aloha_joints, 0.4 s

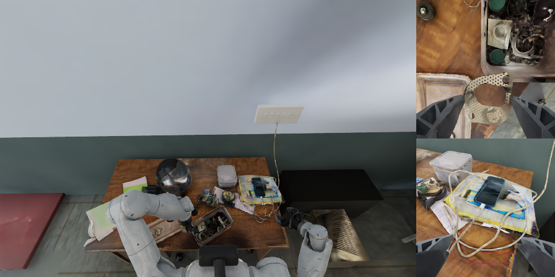R joints -111 -67 138 -113 -2 38 70, 354 -412 180, 74 30 -60, 38 -93 0, 79. L joints 141 64 -113 -119 -113 36 2, 309 156 124, -2 -1 -100, -86 -50 2, 54. Camera -71 31 1301, 68 -1 -74, -2 -100 0
[2.458, 1.125, -1.977, -2.085, -1.966, 0.625, 0.042, 0.69, -1.943, -1.162, 2.406, -1.977, -0.038, 0.656, 1.226, 1.00]

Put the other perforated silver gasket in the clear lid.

[2.491, 1.048, -1.868, -2.013, -1.827, 0.577, -0.036, 0.54, -1.943, -1.162, 2.406, -1.977, -0.038, 0.656, 1.226, 1.00]
